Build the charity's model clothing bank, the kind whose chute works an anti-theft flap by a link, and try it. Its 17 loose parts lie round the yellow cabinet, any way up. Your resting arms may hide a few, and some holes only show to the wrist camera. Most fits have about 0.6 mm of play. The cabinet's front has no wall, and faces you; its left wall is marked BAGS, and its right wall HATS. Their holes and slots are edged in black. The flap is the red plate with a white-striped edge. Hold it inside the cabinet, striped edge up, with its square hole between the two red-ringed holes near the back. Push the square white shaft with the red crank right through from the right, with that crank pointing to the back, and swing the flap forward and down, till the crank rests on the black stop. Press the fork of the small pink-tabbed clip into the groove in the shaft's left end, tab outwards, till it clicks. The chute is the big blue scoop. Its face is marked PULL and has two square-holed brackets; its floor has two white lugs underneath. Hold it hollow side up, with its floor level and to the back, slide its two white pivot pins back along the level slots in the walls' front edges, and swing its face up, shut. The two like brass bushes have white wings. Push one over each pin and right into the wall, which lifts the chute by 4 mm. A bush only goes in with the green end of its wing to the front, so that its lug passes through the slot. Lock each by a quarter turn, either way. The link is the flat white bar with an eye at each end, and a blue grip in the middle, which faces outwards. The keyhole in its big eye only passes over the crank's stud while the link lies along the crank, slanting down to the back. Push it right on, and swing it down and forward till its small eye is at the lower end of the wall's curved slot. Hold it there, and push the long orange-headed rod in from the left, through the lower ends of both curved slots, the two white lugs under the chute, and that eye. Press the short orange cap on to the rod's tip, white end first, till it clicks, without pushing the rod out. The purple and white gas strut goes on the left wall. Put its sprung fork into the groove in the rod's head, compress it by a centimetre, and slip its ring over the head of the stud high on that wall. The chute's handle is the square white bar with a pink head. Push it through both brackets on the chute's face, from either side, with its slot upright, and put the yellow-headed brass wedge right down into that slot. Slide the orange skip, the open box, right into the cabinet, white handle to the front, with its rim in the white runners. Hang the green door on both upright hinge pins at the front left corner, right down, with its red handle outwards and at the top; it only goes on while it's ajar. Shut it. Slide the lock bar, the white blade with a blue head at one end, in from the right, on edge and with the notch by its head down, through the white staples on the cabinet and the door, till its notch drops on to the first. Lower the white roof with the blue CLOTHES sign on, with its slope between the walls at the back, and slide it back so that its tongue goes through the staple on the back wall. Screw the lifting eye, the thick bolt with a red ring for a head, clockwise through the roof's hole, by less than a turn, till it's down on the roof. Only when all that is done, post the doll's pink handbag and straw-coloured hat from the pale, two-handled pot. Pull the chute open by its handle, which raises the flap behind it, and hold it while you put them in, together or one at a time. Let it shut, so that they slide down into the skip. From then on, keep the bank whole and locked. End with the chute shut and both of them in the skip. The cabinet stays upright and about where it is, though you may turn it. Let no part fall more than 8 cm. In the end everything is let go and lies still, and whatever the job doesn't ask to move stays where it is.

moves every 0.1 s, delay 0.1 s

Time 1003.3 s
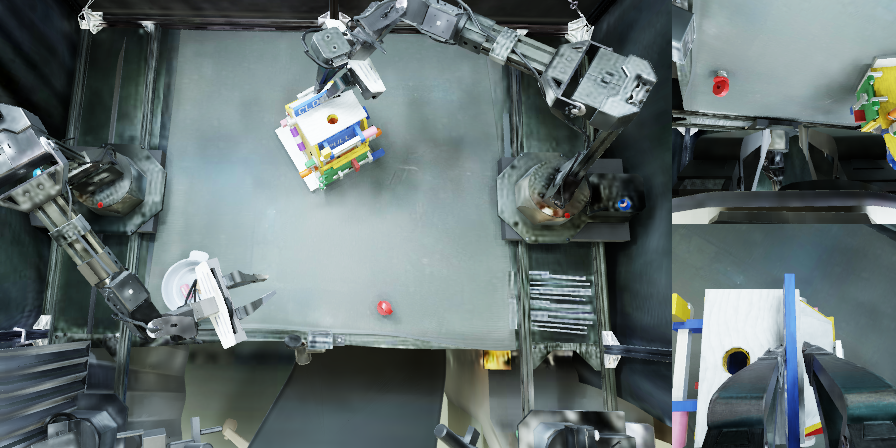C580 R489708347438570464448498585011 L471724263572561533540502408022

hold
R500500502
R500501502
R500499502
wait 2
R500499502
R500499502
R503496502
R507493502500500500500
R513487505
R517479508
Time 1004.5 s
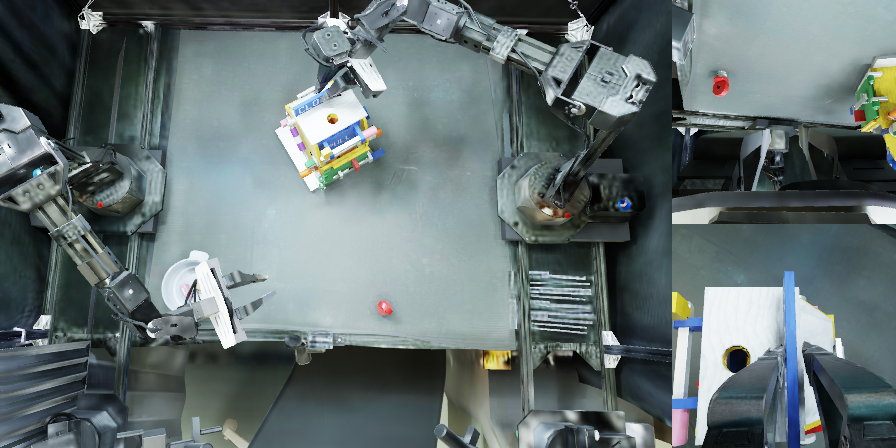C580 R490707347439570463448499585011 L471724263572561533540502408022

R520474506502498500520
R520472501504495500520
R519472477509486497511
R519475457514479495500
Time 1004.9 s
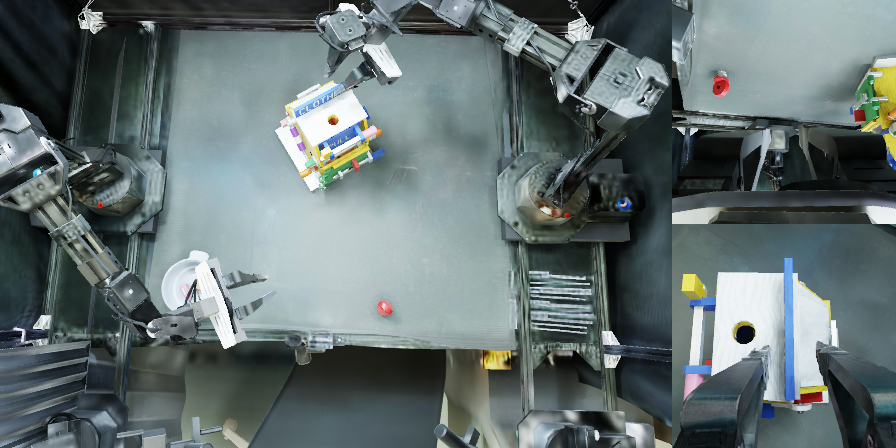C580 R497701350441572463445498584030 L471724263572561533540502408022

R518483437516475494500
R518491428516474495500
R520501428515476495500
R522510429514477494500
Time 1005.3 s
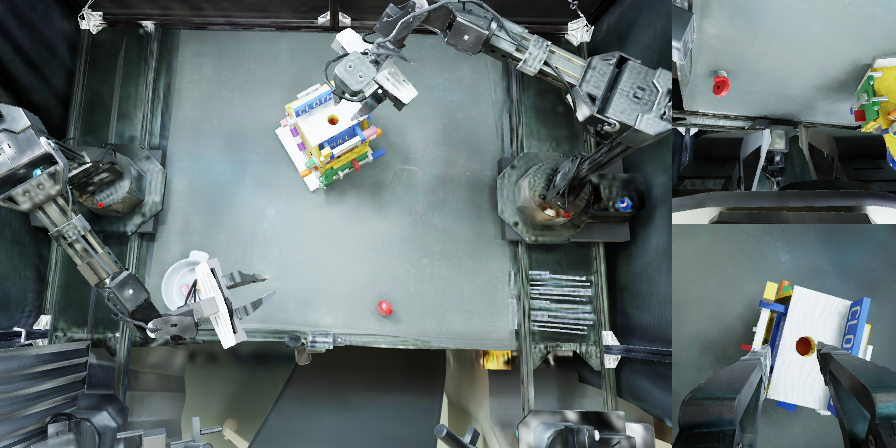C580 R502695331455582463425488565030 L471724263572561533540502408022

R522517431513479494500
R523522432512480494500
R522526433512482494500
R522528435512482494500
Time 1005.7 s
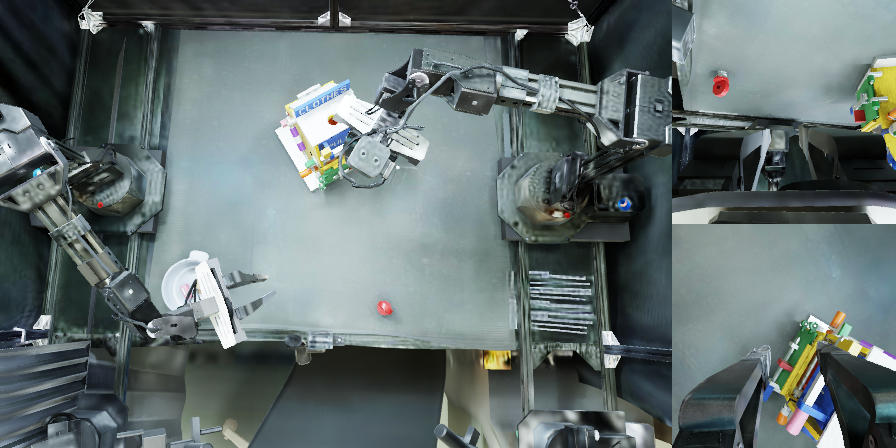C580 R508700308469589467411485543030 L471724263572561533540502408022

R522530436511482494500
R522533437511482494500
R522538440512482494500
R521542441512481494500
